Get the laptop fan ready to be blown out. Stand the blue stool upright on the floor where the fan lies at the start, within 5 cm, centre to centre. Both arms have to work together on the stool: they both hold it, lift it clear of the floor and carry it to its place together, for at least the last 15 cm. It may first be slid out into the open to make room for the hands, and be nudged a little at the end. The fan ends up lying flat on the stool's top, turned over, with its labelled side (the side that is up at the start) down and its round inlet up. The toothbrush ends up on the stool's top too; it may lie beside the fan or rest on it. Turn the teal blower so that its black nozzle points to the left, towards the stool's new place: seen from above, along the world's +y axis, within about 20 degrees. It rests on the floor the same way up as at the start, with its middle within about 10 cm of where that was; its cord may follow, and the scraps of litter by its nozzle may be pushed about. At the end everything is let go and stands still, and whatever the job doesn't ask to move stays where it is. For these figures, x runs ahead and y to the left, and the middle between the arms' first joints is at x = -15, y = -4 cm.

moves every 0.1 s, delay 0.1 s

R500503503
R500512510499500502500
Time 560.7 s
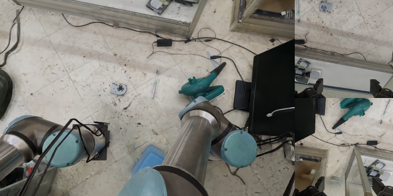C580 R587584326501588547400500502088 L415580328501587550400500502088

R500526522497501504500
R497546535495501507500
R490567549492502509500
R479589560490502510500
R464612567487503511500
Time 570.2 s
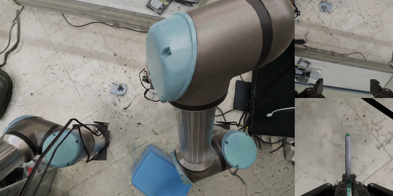C580 R504724309500600500400500509010 L415580328501587550400500502087

R467488470500466500490
R463486464500461500490
R461484459500457500490
R459483453500452500490
R458481447500449500490
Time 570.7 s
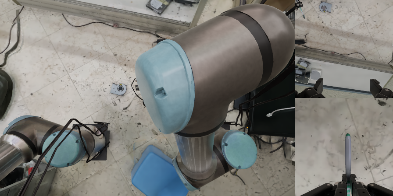C580 R495720300500600500403500476010 L415580328501587550400500502087

R457480441500445500490
R458479436500442500490
R459478430500439500490
R461477425500436500490
R464477420500433500490
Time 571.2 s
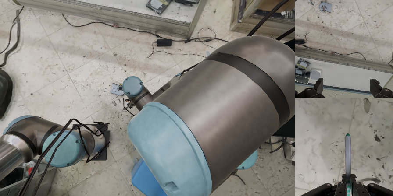C580 R482714282500600500432500427010 L415580328501587550400500502087

R468476416500431500490
R473476413500430500490
R478476410500429500490
R484476408500428500490
R489476406500428500490
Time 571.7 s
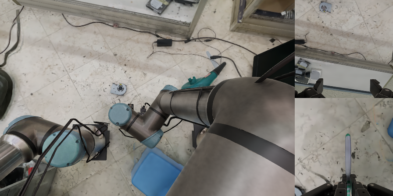C580 R473706254500600500505500400010 L415580328501587550400500502087

R495476405500427500490
R501476405500427500490
R507477406500427500490
R513477408500428500490
R518478411500429500490
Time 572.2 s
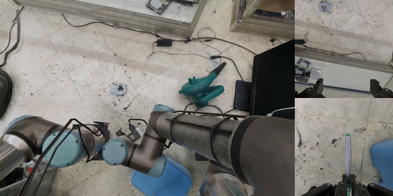C580 R472700229500600500567500426010 L415580328501587550400500502087

R523479414500431500490
R527480418500433500490
R530481422500435500490
R533482427500437500490
R535483432500439500490
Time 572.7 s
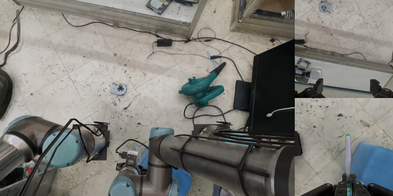C580 R480694203500600500599500488010 L415580328501587550400500502087

R537484438500442500490
R538485443500446500490
R537487449500450500490
R536488455500454500490
R534489460500458500490
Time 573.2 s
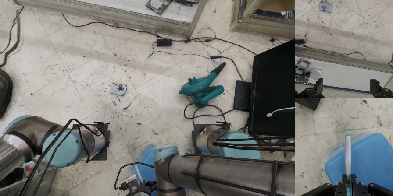C580 R492688184500600500587500550010 L415580328501587550400500502087

R531491466500463500490
R528492471500468500490
R524494477500473500490
R519495482500479500490
R514496487500485500490
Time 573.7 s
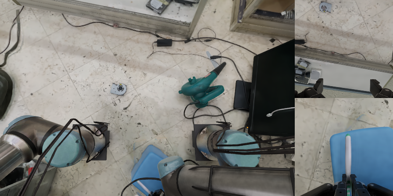C580 R501686175500600500564500576010 L415580328501587550400500502087

R509498492500490500490
R506499495500495500490
R503500497
R502500499
hold
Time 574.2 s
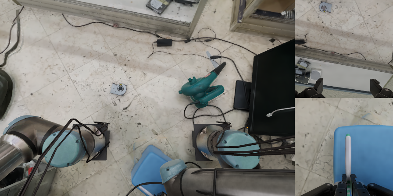C580 R503685173500600500558500581010 L415580328501587550400500502087

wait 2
R500503500
R500506500
R500510500
R500514500
R500517500500499500490
R500520500
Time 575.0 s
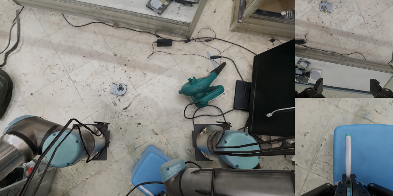C580 R503688173500600500558500581010 L415580328501587550400500502087

R500521500
R501521500
R501520500
R501519500
R500516500
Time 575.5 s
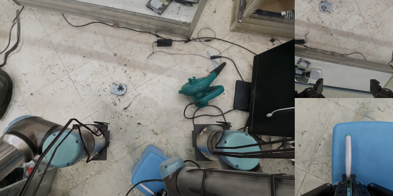C580 R503694173500600500557500582010 L415580328501587550400500502087

R500514500
R500511500
R500509500
R500507500
R500505500
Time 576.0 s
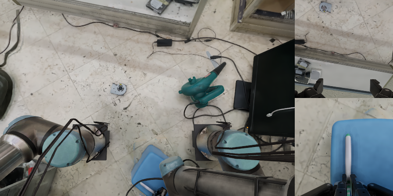C580 R503697173500600500557500582010 L415580328501587550400500502087

R500502500500499500540
R500500500500499500540
R499496500500499500540
R499492500500500500540
R499487500500500500540
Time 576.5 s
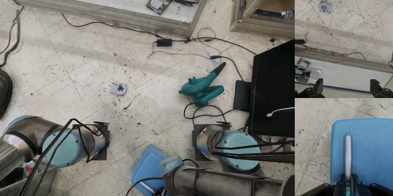C580 R504697173500600500557500582030 L415580328501587550400500502087

R499483499500500500540
R499480499500500500540
R499479499500500500538
R499478500500500500536
R498477500500501500525
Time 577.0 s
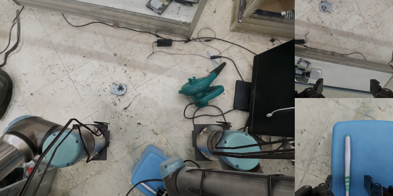C580 R504692173500600500557500582077 L415580328501587550400500502087

R498478500500501500510
R498480500
R498485500
R499490500
R499494500
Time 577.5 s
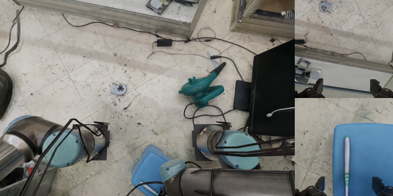C580 R504687173500600500557500582087 L415580328501587550400500502087

R499496500
R498497500
R498498500
R498499500
hold
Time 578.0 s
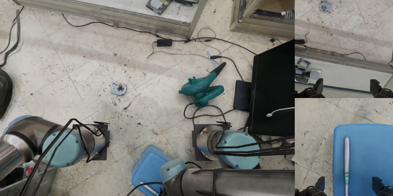C580 R503686173500600500557500582087 L415580328501587550400500502087

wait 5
R501502503502498498500
R502504507504496495500
R503505512508493491500
R504507518511490487500
R505507523514488483500
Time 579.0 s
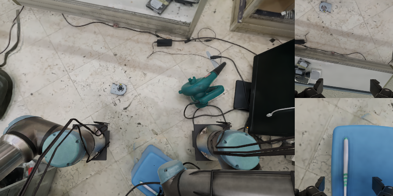C580 R503687175504600505554494584087 L415580328501587550400500502087

R506505528517485480500
R507503533519482476500
R507499537521479472500
R507494540521476469500
R506487542522473465500
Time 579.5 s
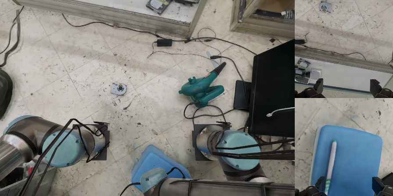C580 R505688183522595523538470588087 L415580328501587550400500502087

R503480543522471462500
R500473543521470459500
R495466542520469456500
R490460540519468454500
R483455537517468452500
